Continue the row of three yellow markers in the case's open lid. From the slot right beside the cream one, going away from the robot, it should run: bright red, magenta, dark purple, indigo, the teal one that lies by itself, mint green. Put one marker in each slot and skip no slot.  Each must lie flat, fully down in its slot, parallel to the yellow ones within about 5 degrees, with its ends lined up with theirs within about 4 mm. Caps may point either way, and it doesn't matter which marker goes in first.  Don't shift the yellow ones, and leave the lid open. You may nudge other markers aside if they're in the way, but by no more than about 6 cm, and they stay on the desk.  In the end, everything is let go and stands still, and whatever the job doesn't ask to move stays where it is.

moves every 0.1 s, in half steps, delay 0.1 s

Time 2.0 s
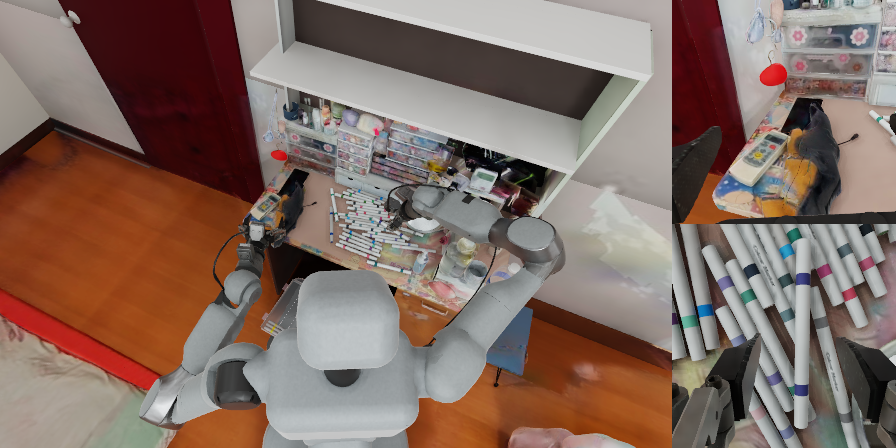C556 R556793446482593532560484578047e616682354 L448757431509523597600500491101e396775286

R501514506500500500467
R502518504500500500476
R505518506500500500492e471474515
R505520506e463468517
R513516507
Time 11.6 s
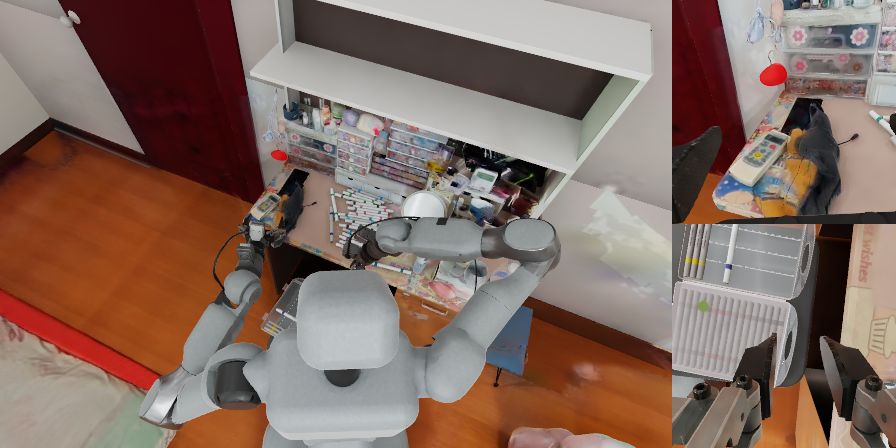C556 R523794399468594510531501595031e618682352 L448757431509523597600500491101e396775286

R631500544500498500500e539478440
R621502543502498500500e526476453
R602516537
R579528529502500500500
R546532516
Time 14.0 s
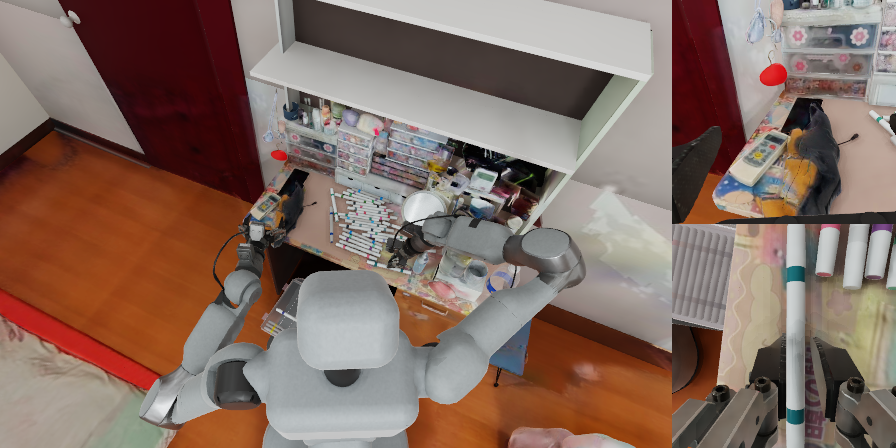C556 R552807409467594510528500596019e623681346 L448757431509523597600500491101e396775286

R500514496
R502506498500500500482
R500502500500500500482
R500502500500500500489
R502502500500500500489
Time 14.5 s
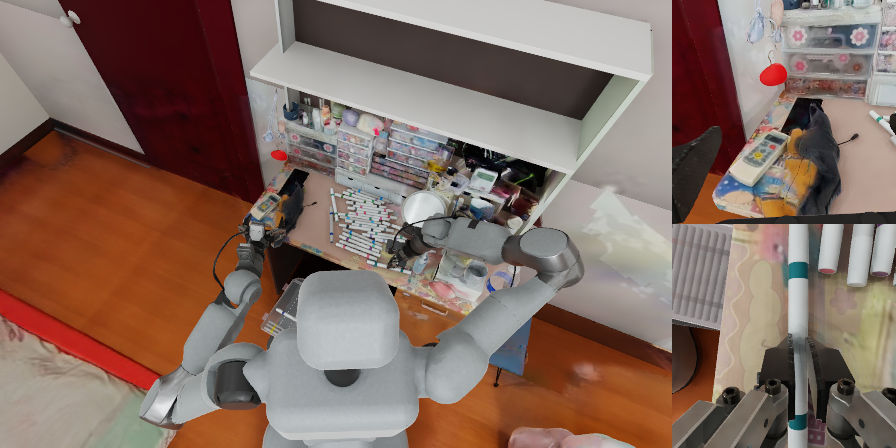C556 R552808409467594509528500596012e623680346 L448757431509523597600500491101e396775286

R502500500500500500489
R500500498e494494503
R500480498
R500458498
R471430495
R445414487500502500490
R395438474502502500490
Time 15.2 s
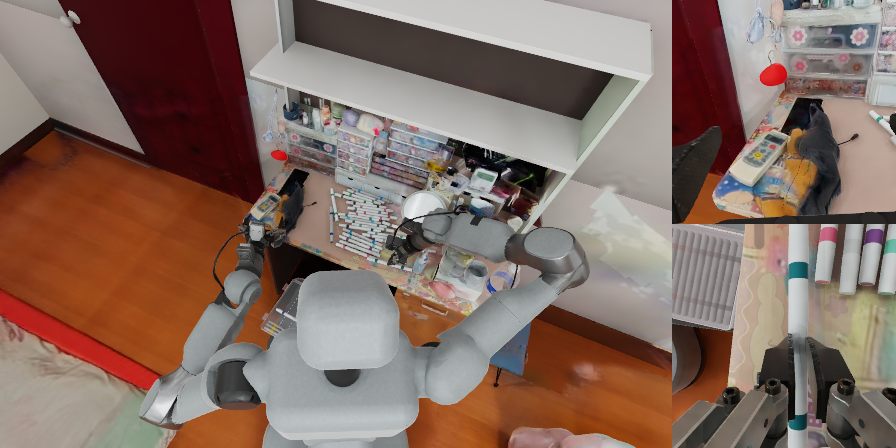C556 R548797407468594509530501595012e621677346 L448757431509523597600500491101e396775286

R362468467502502500490
R348496448498502502490
R353502451500502502490
R355514449498504500490e404484573
R353520451498504500490e385482577
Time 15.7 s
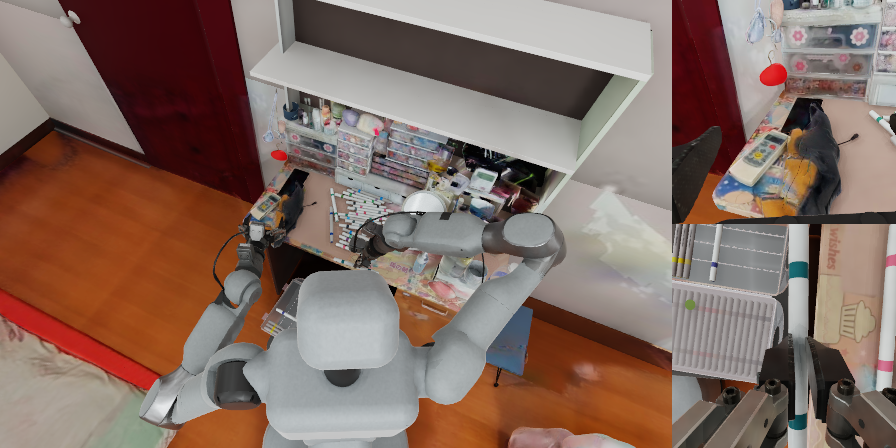C556 R513794400468594512536500593012e607674357 L448757431509523597600500491101e396775286

R363540455500504498490
R370558458500504500490
R384584461498504500490
R395598468498506500490e390578565
R415618474498508500490e409604557
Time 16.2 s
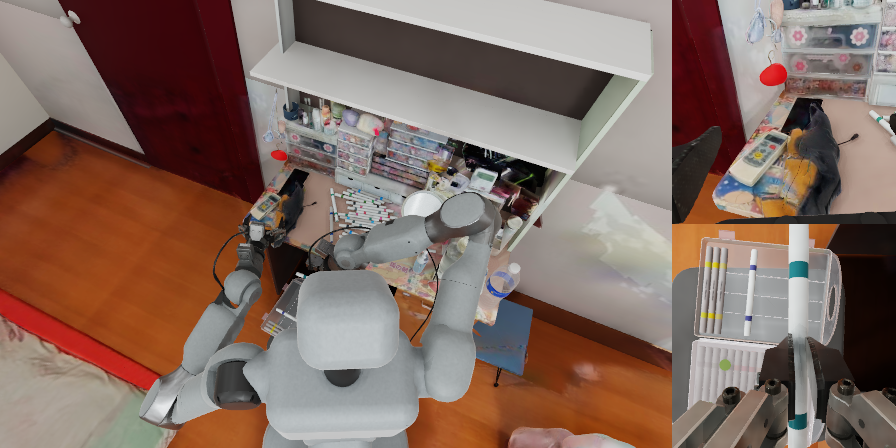C556 R483810391470594514541500591012e580683374 L448757431509523597600500491101e396775286

R428628477500508502490
R442636479498508500490
R446640479498506498490e456658518
R459634492500508500490e478666504
R464628485496508502490
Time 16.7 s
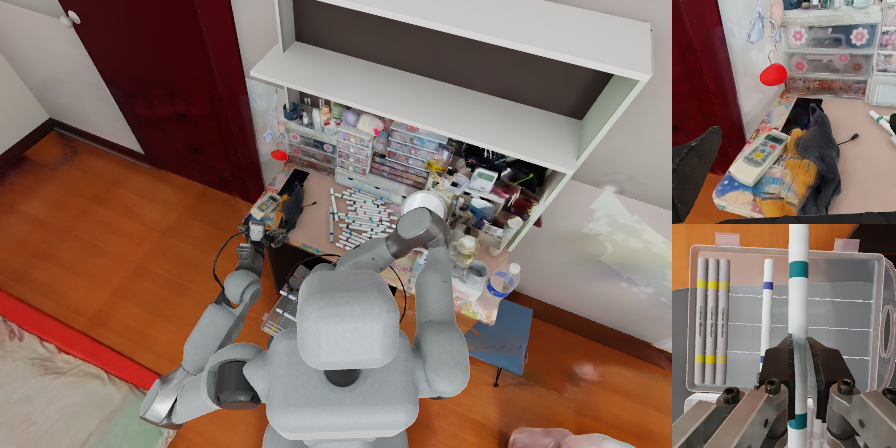C556 R468843386470594516546499589012e563713382 L448757431509523597600500491101e396775286

R477606492
R488590497e496600480
R500566502e516588478
R500548498498506500490
R496520502
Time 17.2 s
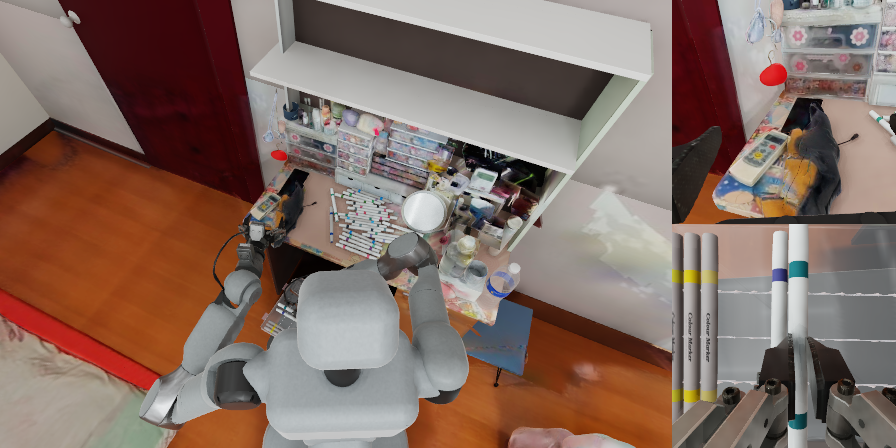C556 R465863385470594516548500588012e561736379 L448757431509523597600500491101e396775286

R498506504
hold
hold
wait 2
R496510502
R496524502
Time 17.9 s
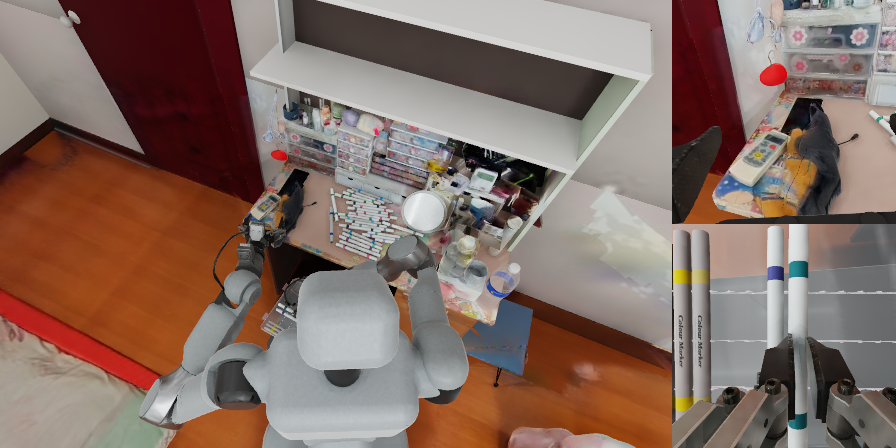C556 R465864386470594517549500587012e561739378 L448757431509523597600500491101e396775286

R500528500
R504524498e513536487
R502514500e519534486
R502508498
R502502502500500500514
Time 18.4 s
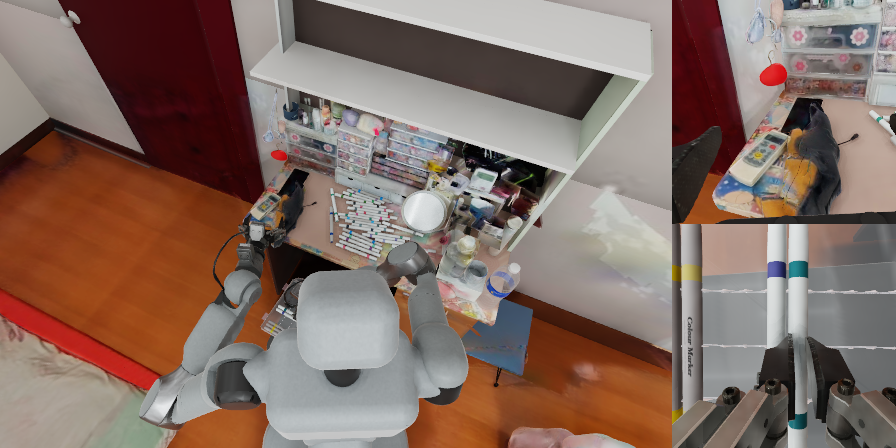C556 R464869386470594517548500588012e562744376 L448757431509523597600500491101e396775286

hold
hold
R504502500498500500494e508508497
R502500498498500500491e508508497
R502500500500502500493
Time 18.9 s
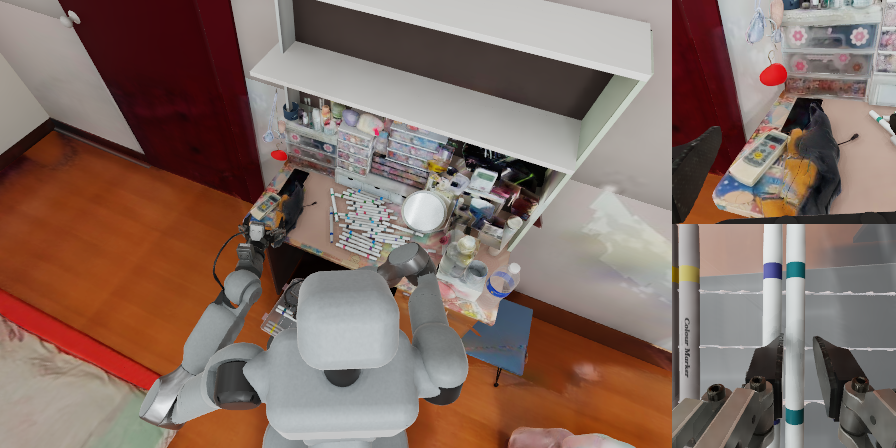C556 R465869386470594516548500588016e563744376 L448757431509523597600500491101e396775286

R500500500
hold
hold
hold
hold
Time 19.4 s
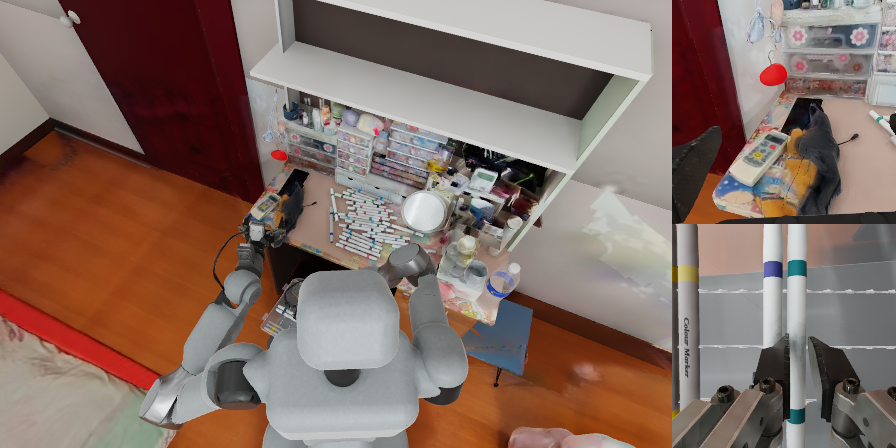C556 R464869386470594517549500587015e564744376 L448757431509523597600500491101e396775286

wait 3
R500474502
R500448500
R499404506500498502517
R503376508500498502517
R510356517502498502513
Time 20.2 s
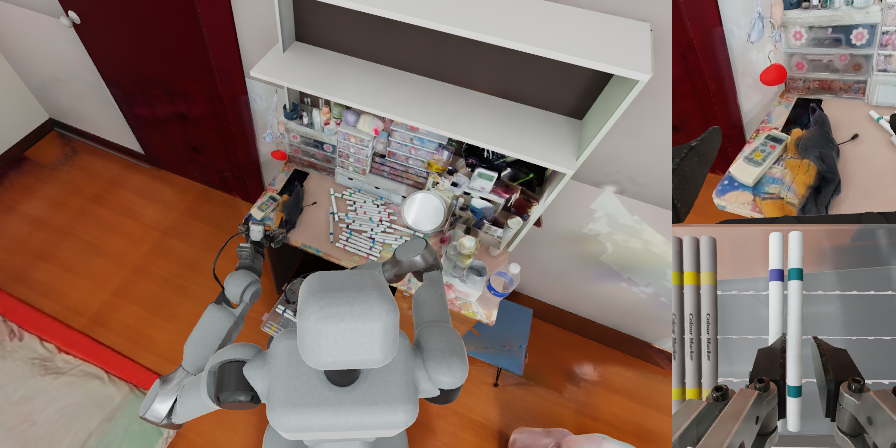C556 R466854386471594516549500587028e569736378 L448757431509523597600500491101e396775286

R516350519
R522348524500496502500
R525348528
R533354535e548378494
R542360540502496502500e551372485
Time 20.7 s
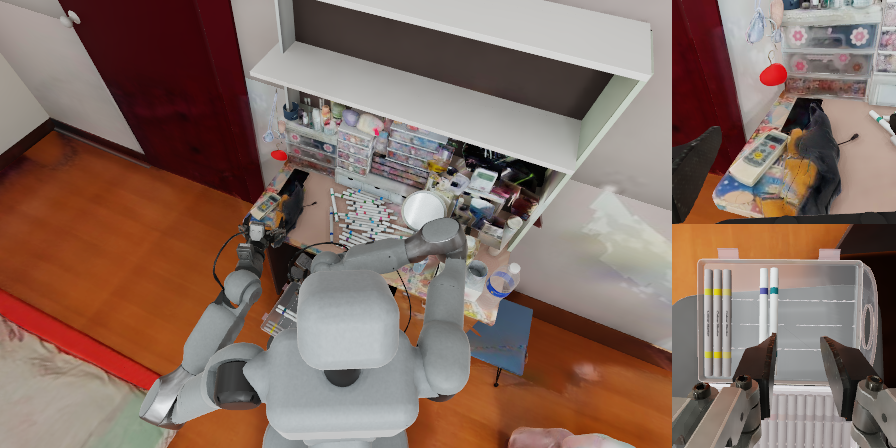C556 R473818391469594514547502588031e582712378 L448757431509523597600500491101e396775286

R570380560504496500500
R587398572
R604428585504498498500e548376451
R613448594e542400450
R626476603
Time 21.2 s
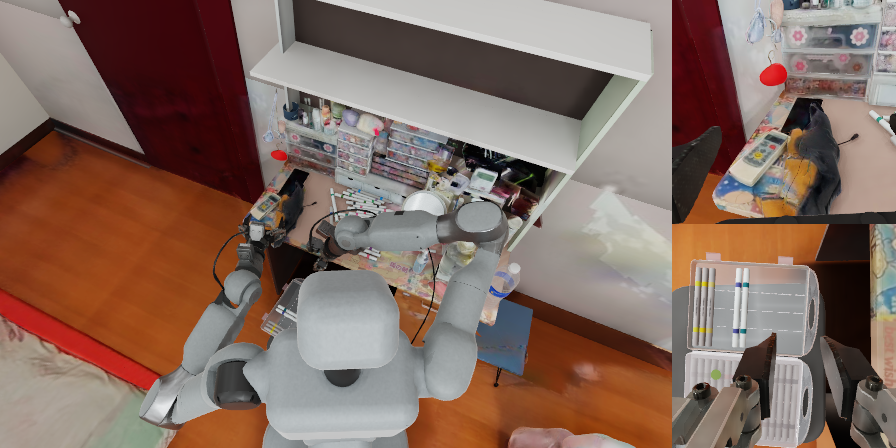C556 R496794410469594514543501590031e596686370 L448757431509523597600500491101e396775286

R626492605502502498500
R619504595
R611504590e512478483
R587516572e493478495
R576528563
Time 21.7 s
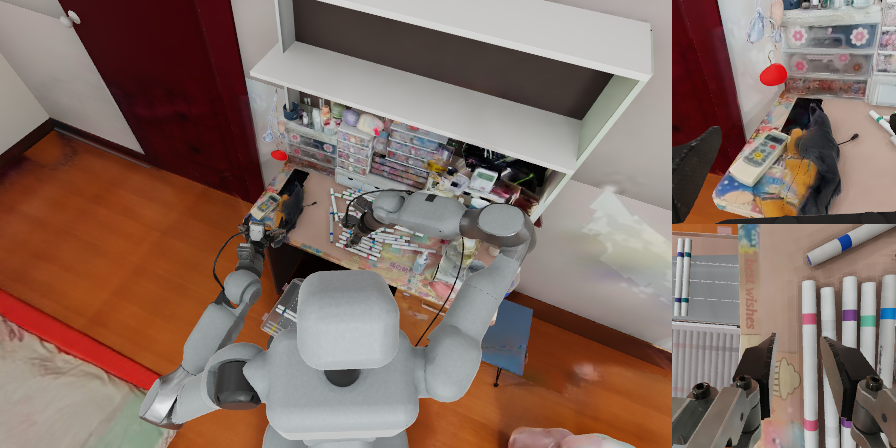C556 R520795429469594515543500590031e603681364 L448757431509523597600500491101e396775286

R546536536
R524536520e477498512
R507522505e477490510
R508508503
R505498506
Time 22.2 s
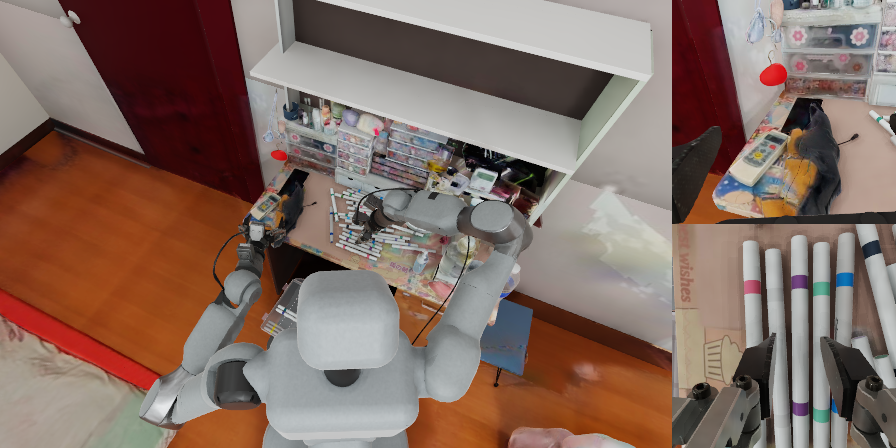C556 R526802433469594515543500590031e600680366 L448757431509523597600500491101e396775286

hold
hold
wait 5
R500506500500498500482
R500512498500496500482
R502518498500498500487
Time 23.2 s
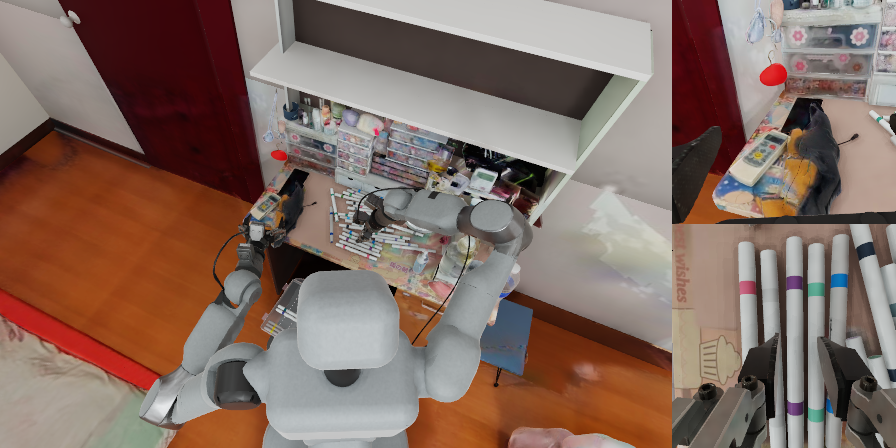C556 R526802434469594515542500591018e599679366 L448757431509523597600500491101e396775286

R504520496e479490508
R504520498e473486509
R508518499
R506510501
R502508500
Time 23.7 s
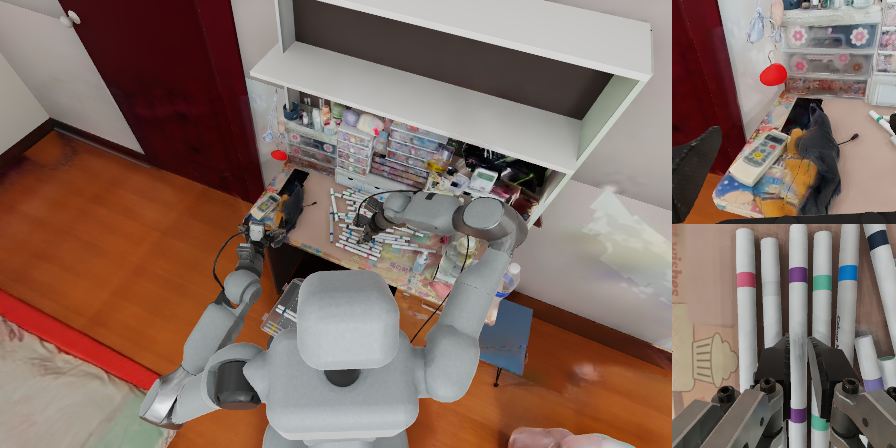C556 R526806433469594515542500591015e596678367 L448757431509523597600500491101e396775286

R500510500e484494505
R500512498e480492506
R504510498
R504508500
R500508498
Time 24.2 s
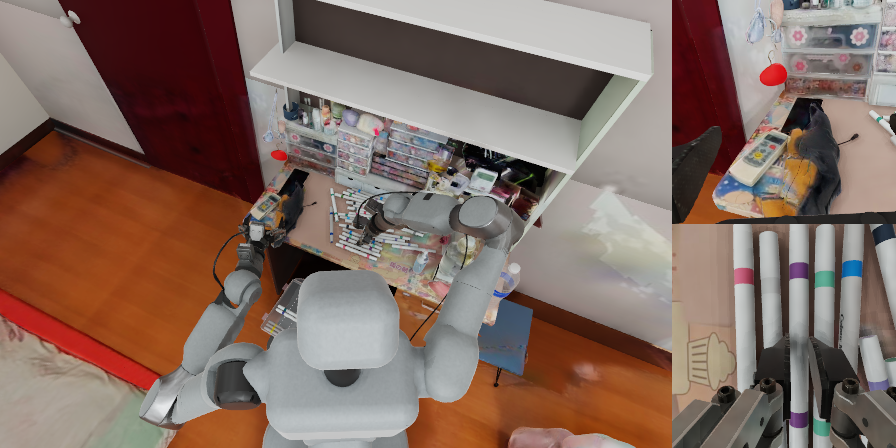C556 R526807433469594515542500591015e594678368 L448757431509523597600500491101e396775286

R500506498500498500485
R500504498498498500485
R500502498498500500489e488494503
R502502500500500500489e490492501
R504502498500500498489
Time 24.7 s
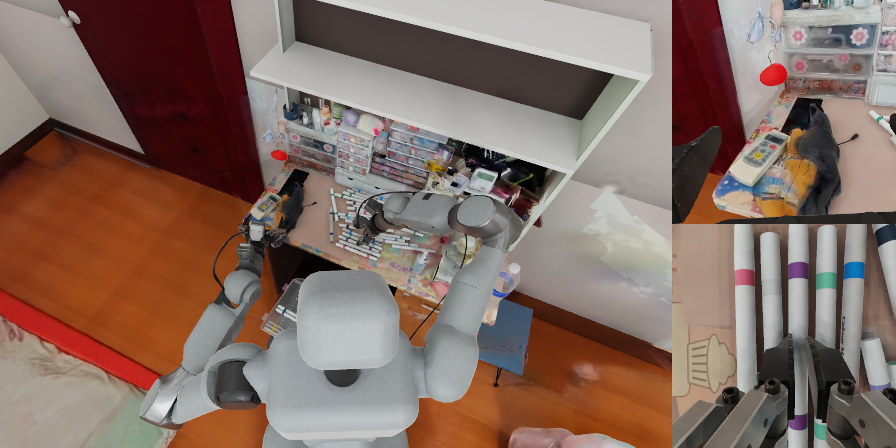C556 R526808433468594514542500591012e593678368 L448757431509523597600500491101e396775286

hold
hold
hold
hold
hold
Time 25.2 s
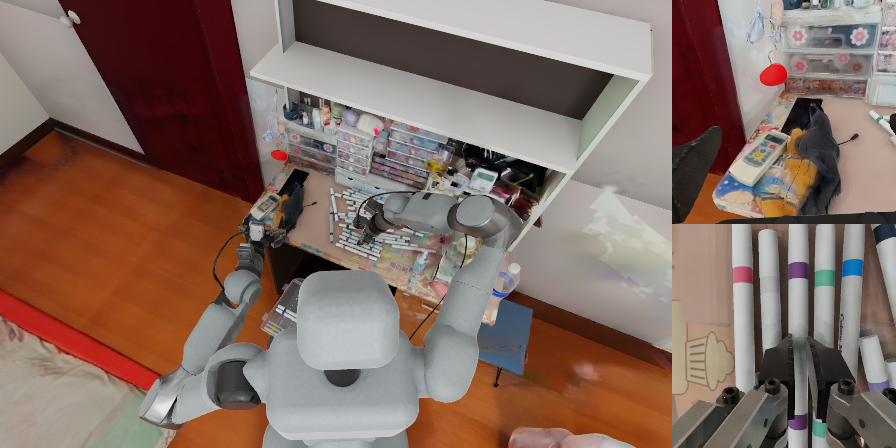C556 R526808433469594514542500591012e592676368 L448757431509523597600500491101e396775286

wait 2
R498480500
R498460500
R479430490
R462412475
R423434445
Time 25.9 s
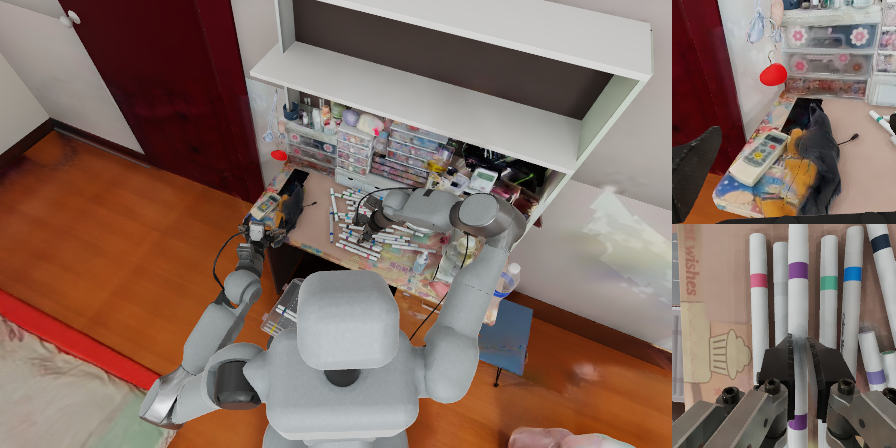C556 R523798429470594513542501591012e591671366 L448757431509523597600500491101e396775286

R397464425502500502490
R382492401500500502490
R382496403e442474507
R386512402e431486516
R389522408500498500490
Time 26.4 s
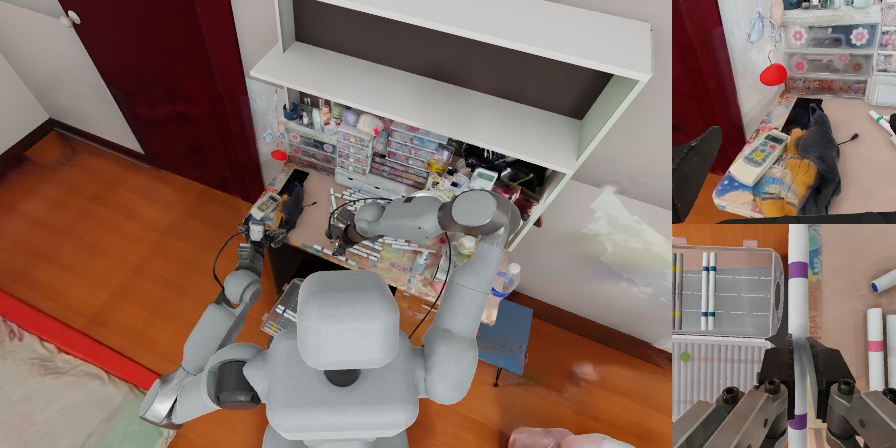C556 R497795410470594516545499589012e582666366 L448757431509523597600500491101e396775286

R395546411
R398564415498500500490
R413590426e449600559
R421602433500500502490e466632561
R434618444
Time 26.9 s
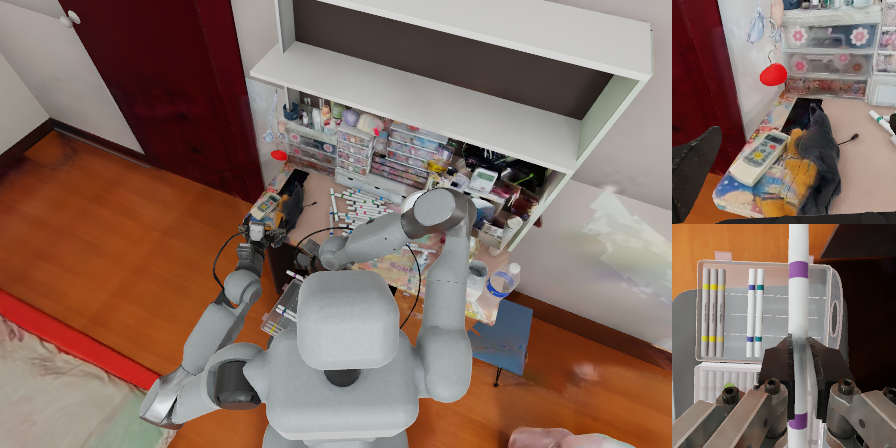C556 R476813391471594517546498589012e566681376 L448757431509523597600500491101e396775286

R439622451496502502490
R450628464e474664527
R455632470500504500490e493684515
R461626470496508504490
R468614477498504502490
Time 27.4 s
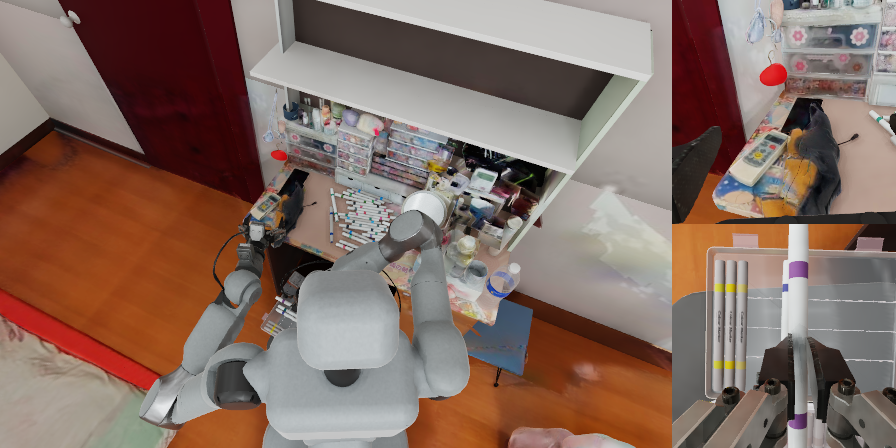C556 R463844380470594516547500588012e559716382 L448757431509523597600500491101e396775286

R484598496e502618482
R492586501e522618476
R498562504498508502490
R497542506
R497518510
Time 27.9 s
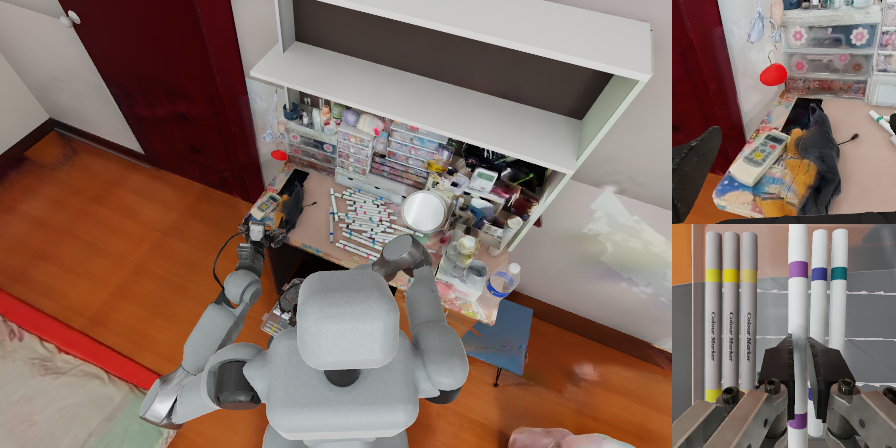C556 R461863378470594516548500588012e558738378 L448757431509523597600500491101e396775286

R499506508e513520493
R499500506e514516495
R501500508
R499498510
R499498510
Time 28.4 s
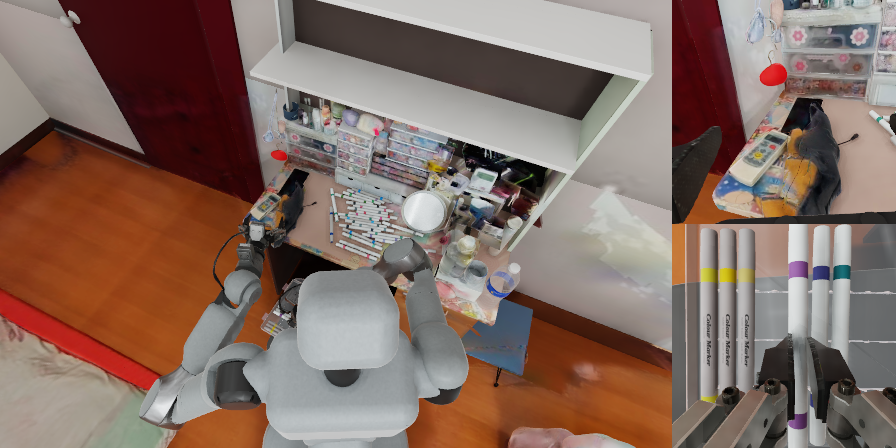C556 R461864378470594516548500588012e559740377 L448757431509523597600500491101e396775286

R499498506
R500498504
hold
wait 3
R500512500
R500526498
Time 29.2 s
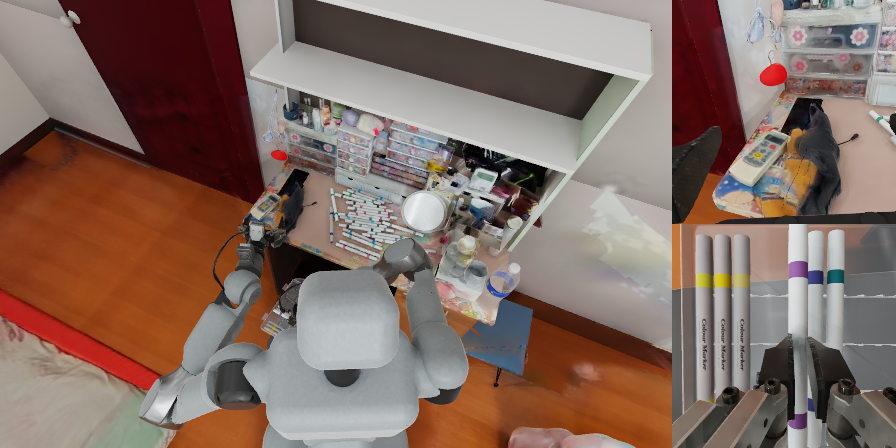C556 R461864380470594517549500587012e559741377 L448757431509523597600500491101e396775286

R500528496e509538485
R501524494e512540483
R500514496
R500506498
R498502498498500500514
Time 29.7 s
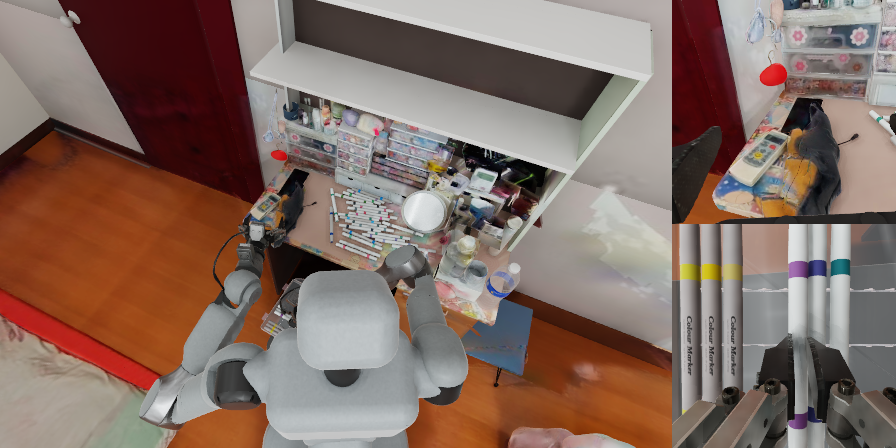C556 R461869379470594517549500587012e560747375 L448757431509523597600500491101e396775286

R498502496
Re507514493
R500502498500500500494e509514493
R502502500500502500491
R500500502500500500493
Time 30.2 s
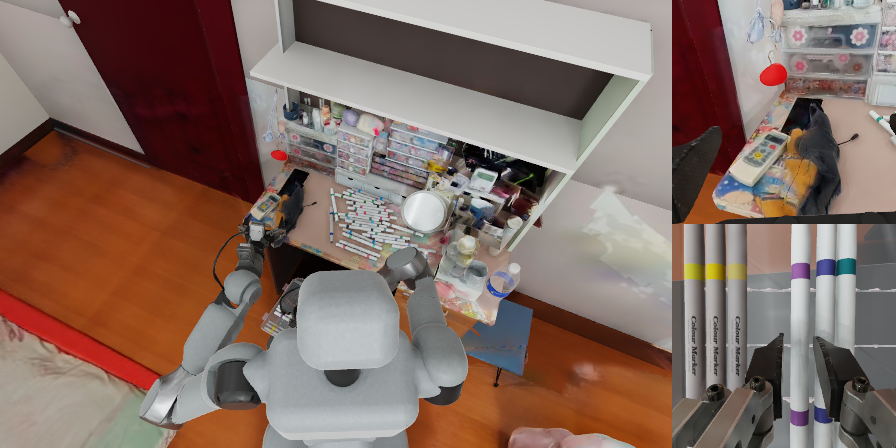C556 R461869379470594516549500587016e561748374 L448757431509523597600500491101e396775286

hold
hold
hold
hold
hold
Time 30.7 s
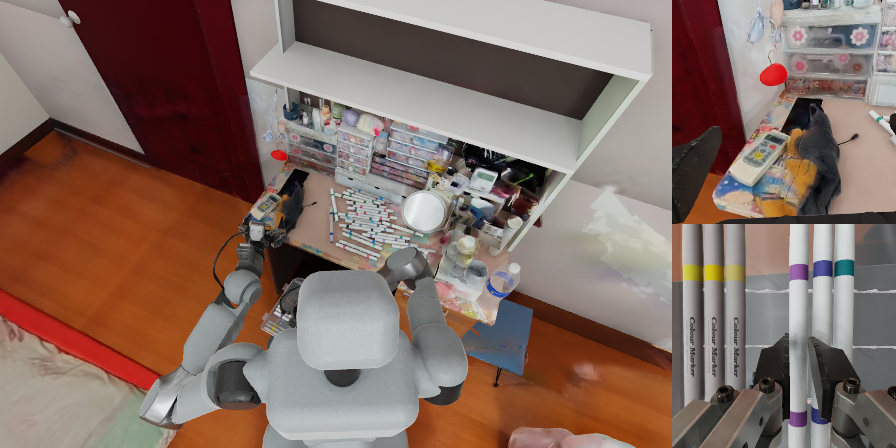C556 R461869379470594516549500587016e562747375 L448757431509523597600500491101e396775286

hold
R500476500
R500452500
R500410502500500502517
R502384504500498502517
R514366517502496502513
R522360524
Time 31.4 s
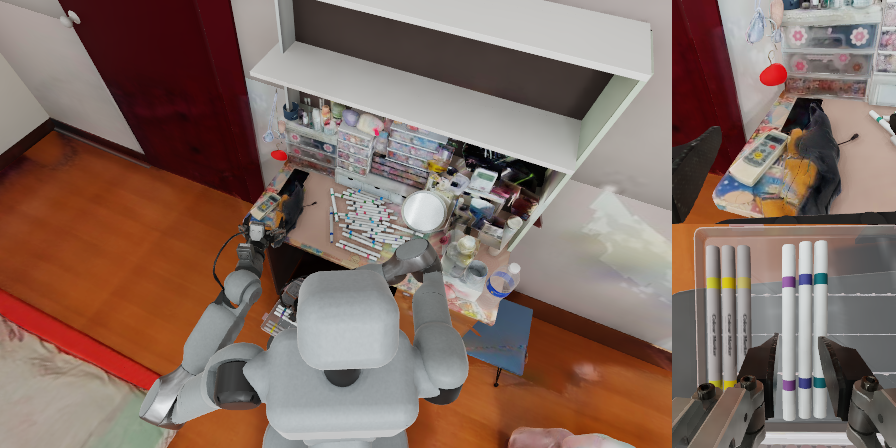C556 R464848381471594516549500587031e569736377 L448757431509523597600500491101e396775286

R531360533502496502500
R533360533500494502500
R540364538500494502500e552376501
R544366544502494502500e552370493
R562380557504494500500
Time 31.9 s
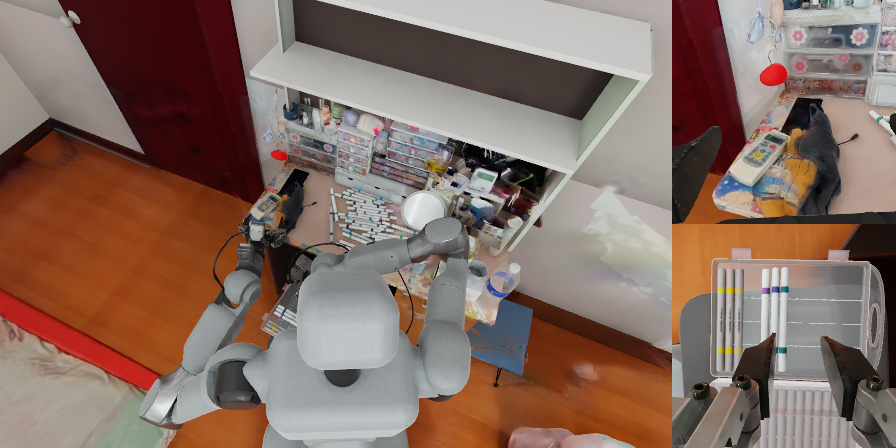C556 R473815390469594514545501589032e583711378 L448757431509523597600500491101e396775286

R574394563
R585414576502496500500e546360458
R599430587504496498500e540372452
R614458600504498496500
R614474602
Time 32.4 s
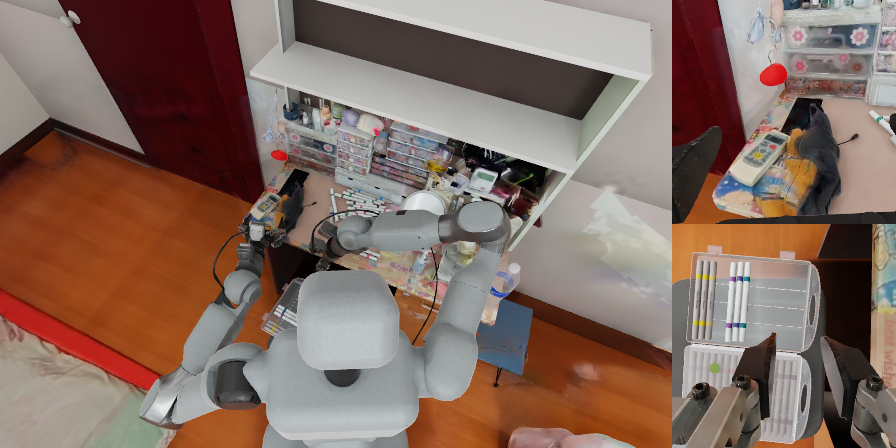C556 R494795407468594513540501592032e596685370 L448757431509523597600500491101e396775286

R616490598502500498500e537472468
R616496598e522472476
R609502592502500500500
R601508587
R581520569e488492503
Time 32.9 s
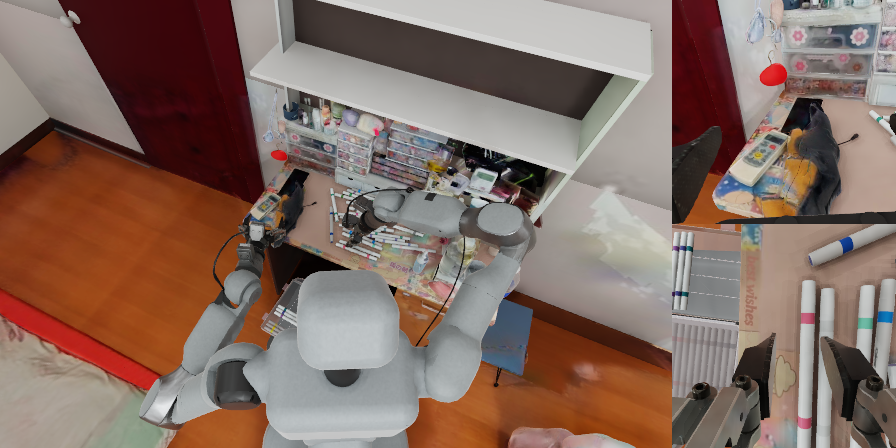C556 R522795431467594513538500592032e602680365 L448757431509523597600500491101e396775286

R563530554500500498500e479494512
R541536530
R522534520
R506524501
R502510500e488494505
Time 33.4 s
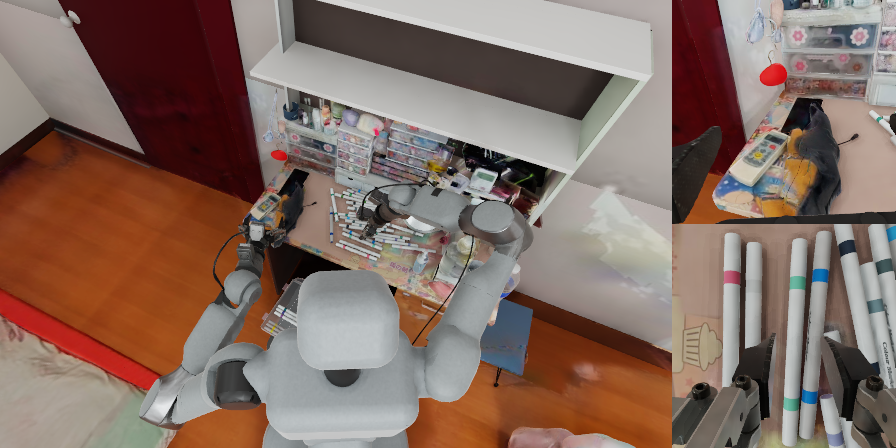C556 R529801436468594513538500592032e600681366 L448757431509523597600500491101e396775286

Re488490503
hold
hold
hold
hold
R500506500500502500482
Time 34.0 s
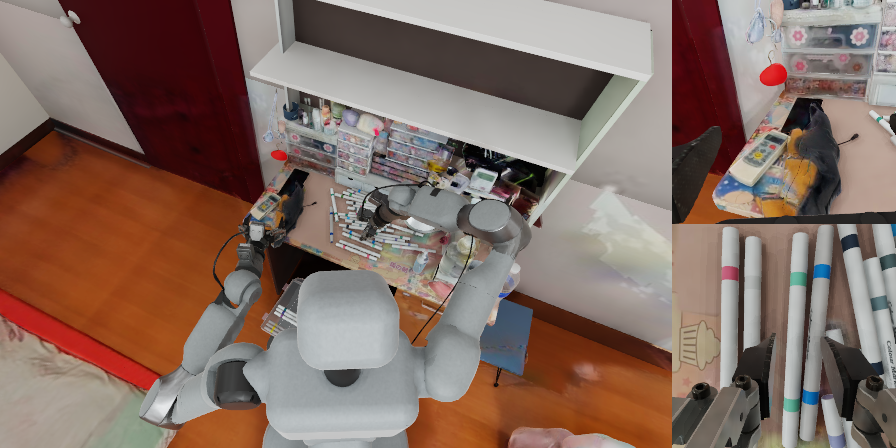C556 R529802437469594513538500593032e599681366 L448757431509523597600500491101e396775286

R500512498500506500482
R500518496500506500487
R499520490498506500500e486494505
R497518494e482490506
R502518496
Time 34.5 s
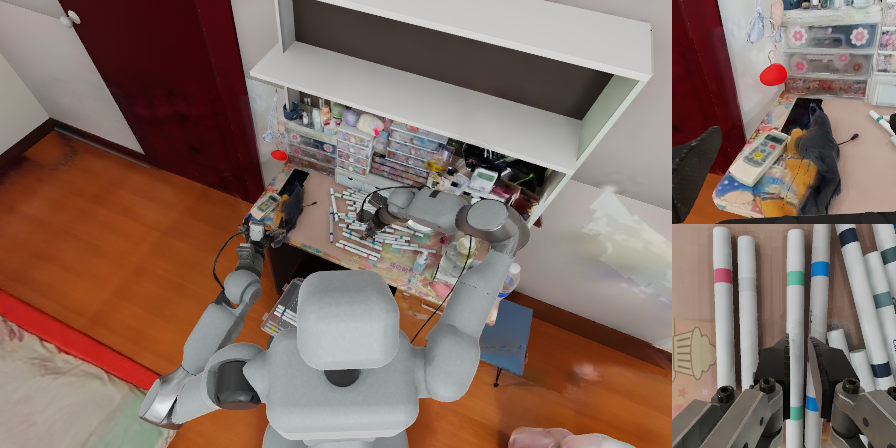C556 R529805437469594514542500591015e598681367 L448757431509523597600500491101e396775286

R502512498
R502510498
R500510498e484492503
R500512498e482490506
R504510498
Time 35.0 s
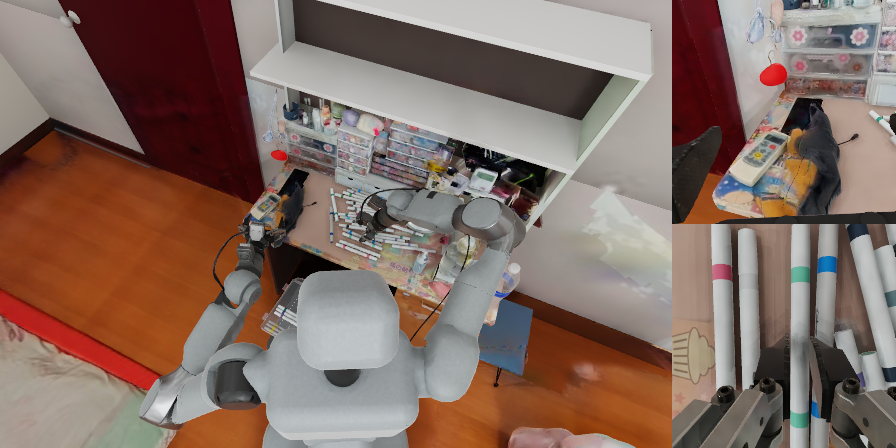C556 R528807436469594514542500591015e596680368 L448757431509523597600500491101e396775286

R504508498
R500506496
R500506496500500500485
R500504496500500500485e488492501
R499504494500500500490e488490501
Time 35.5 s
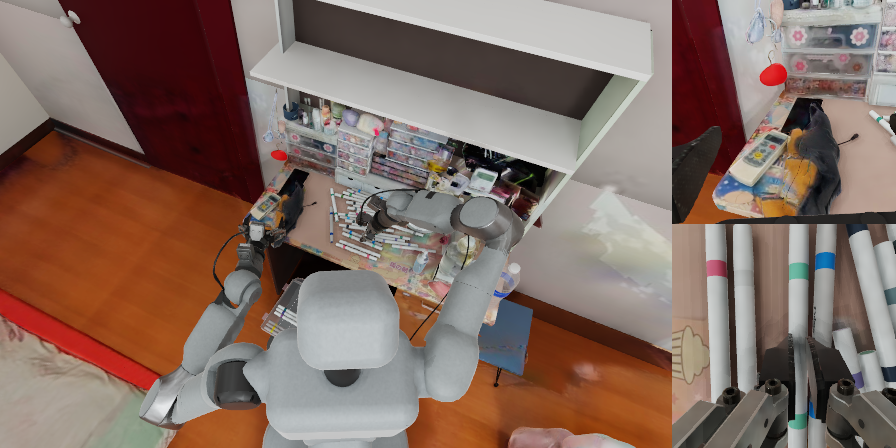C556 R529808437469594515543500590011e595679368 L448757431509523597600500491101e396775286

R501504494498500498490
R501504494498500500490
R500504496
R500504496
R500502498
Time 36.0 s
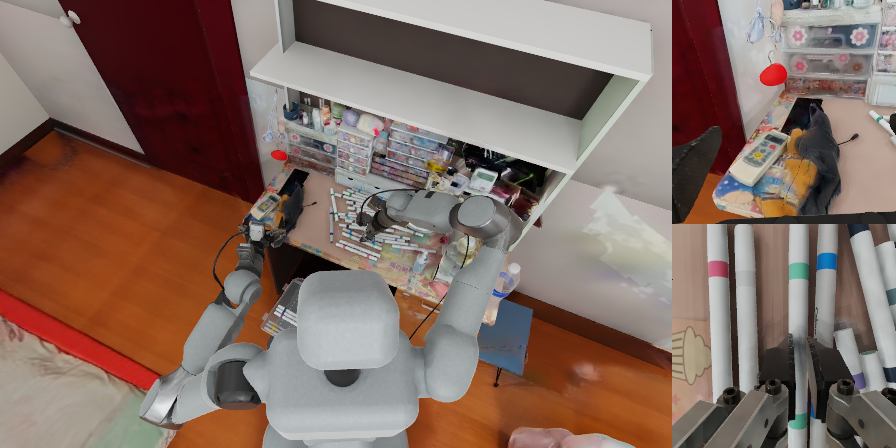C556 R529808436469594514542500591011e594676367 L448757431509523597600500491101e396775286

R500502498
R502502498
R502482498
R502462498
R479430488
R460412476
R419434447
R393464428502500502490
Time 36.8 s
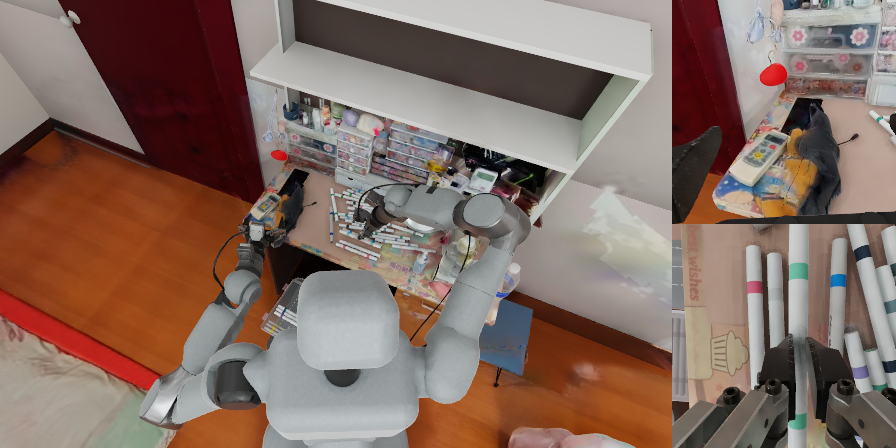C556 R522794432470594516544499590011e592670365 L448757431509523597600500491101e396775286

R377490405e448466503
R379496407500498500490e436470508
R383506410
R383514409500500500490
R387536412
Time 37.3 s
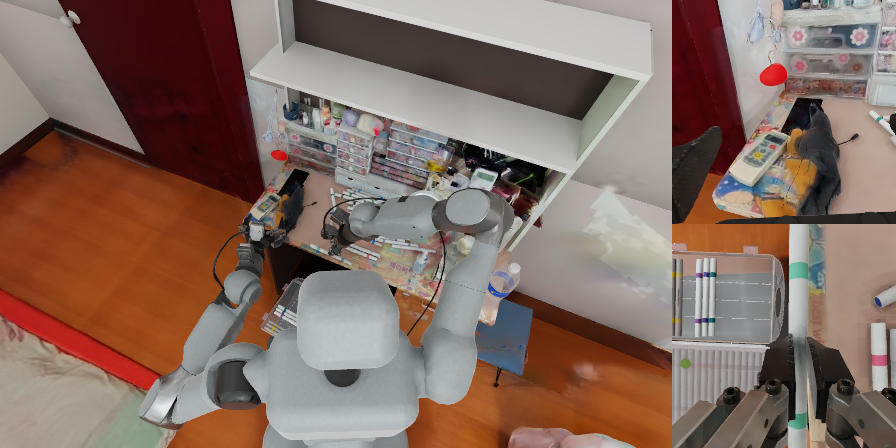C556 R491796408470594516546499589011e578669369 L448757431509523597600500491101e396775286

R392554416
R409584428498500500490e445584553
R422602437e459616558
R441622451496504502490
R453630466
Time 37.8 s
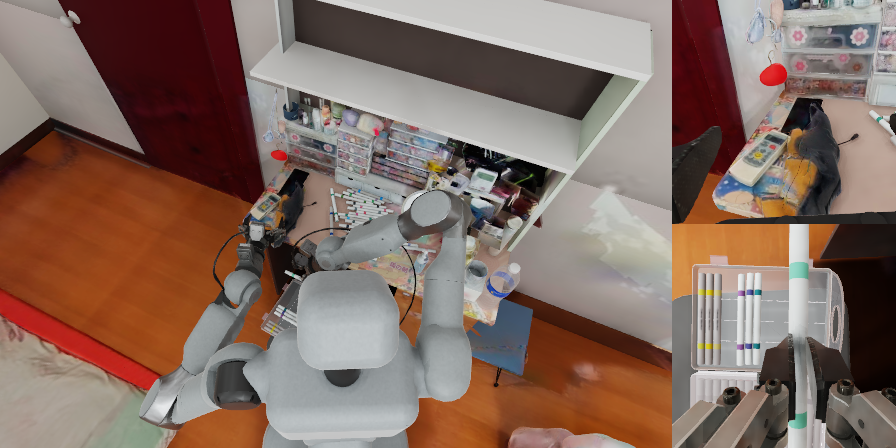C556 R473817393470594516547500588011e566686378 L448757431509523597600500491101e396775286

R470638481e489658529
R478642484e506676520
R478632484496506502490
R481618490498506502490
R490598499e503612486
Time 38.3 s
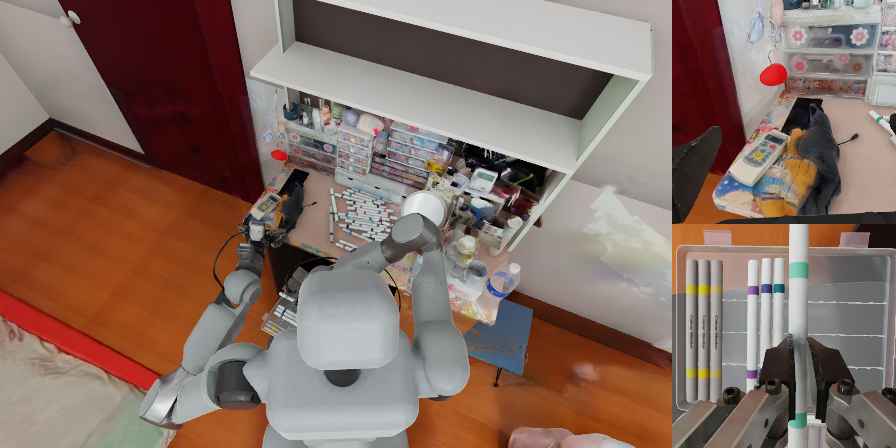C556 R467849389470594516548500588011e561718382 L448757431509523597600500491101e396775286

R498586500e518608480
R496560502
R497540506
R497516508e507528491
R499506506e510518495
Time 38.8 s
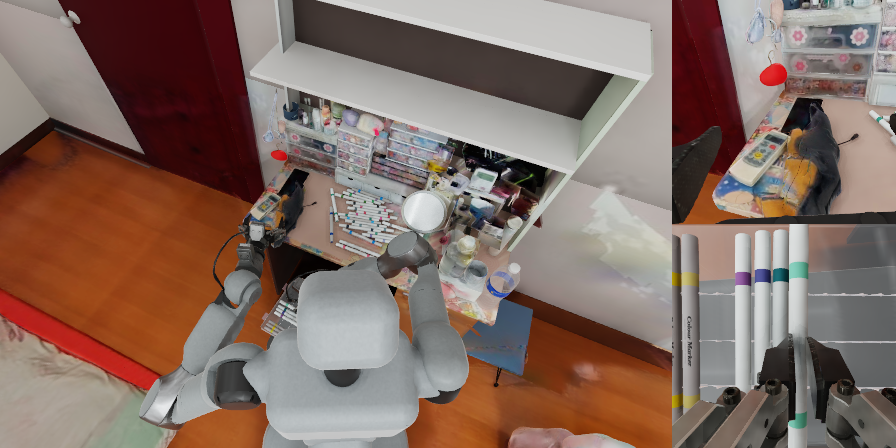C556 R467864388471594516548500588011e561734379 L448757431509523597600500491101e396775286

R497498506
R499496508
R499496508
R499496508
R499498506
R500498504
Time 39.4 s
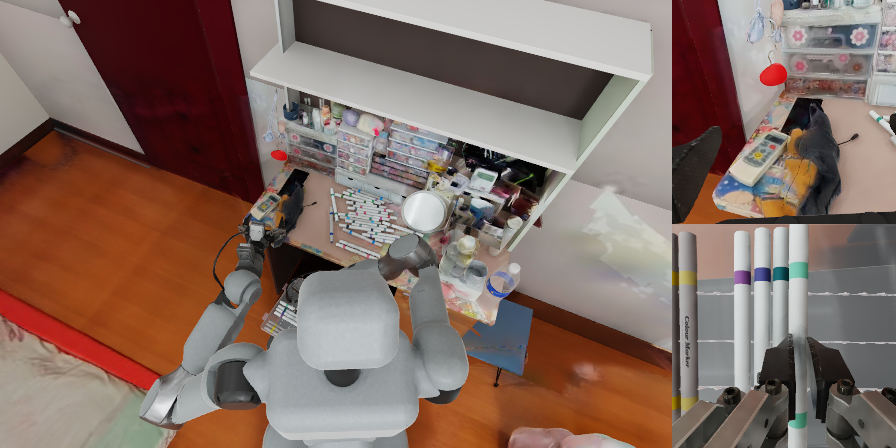C556 R466864388470594516548500587011e562736379 L448757431509523597600500491101e396775286

hold
hold
hold
hold
R500512502
R500526502
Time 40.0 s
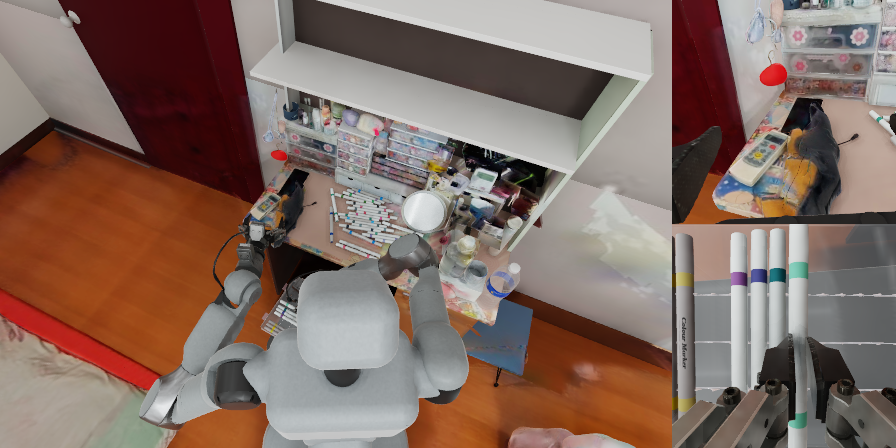C556 R466864389470594517549500587011e562737378 L448757431509523597600500491101e396775286

R502530500
R501526494e509536487
R500516496e513532487
R500508498
R500504500500500500514
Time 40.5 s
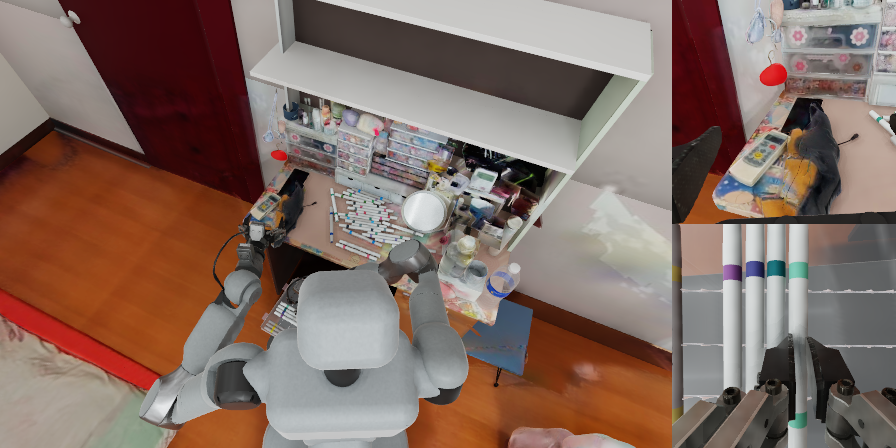C556 R466868389470594516549500587011e563742377 L448757431509523597600500491101e396775286

hold
hold
R502504498500500500494e506510495
R502502500500500500491e506510495
R502502500500500500493
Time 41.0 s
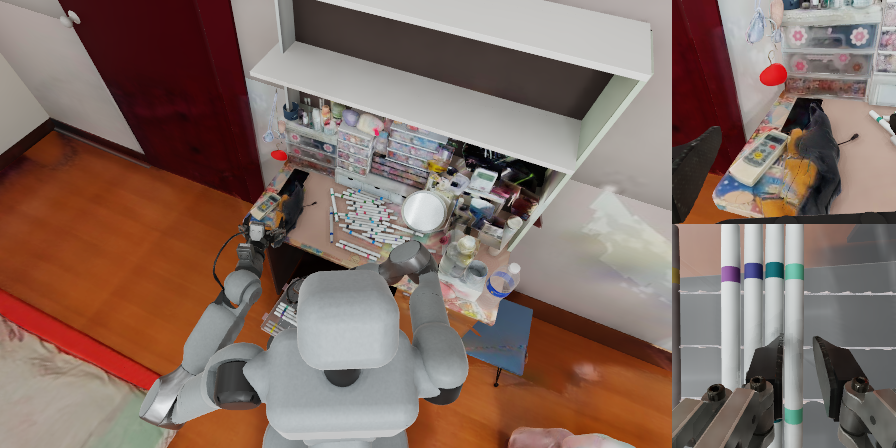C556 R467869389470594516548500587017e563743376 L448757431509523597600500491101e396775286

hold
hold
hold
R500476500
R500452500
